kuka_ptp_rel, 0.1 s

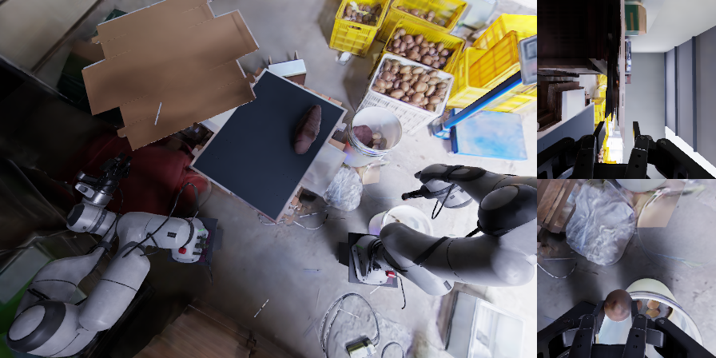R joints -48 5 11 -158 12 153 -64, 283 -651 390, -6 19 -98, 26 -95 -19, 37. L joints -5 -62 97 -158 -35 131 40, 299 724 623, 94 -35 3, -3 0 100, 40. Camera 24 10 1466, 26 6 -96, 10 -99 -4

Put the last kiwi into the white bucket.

R: PTP_REL {A1 -1.82, A2 0.31, A3 -2.26, A4 -1.09, A5 -1.96, A6 1.09, A7 -4.44}
R: GRIP(37.4)
L: GRIP(39.8)
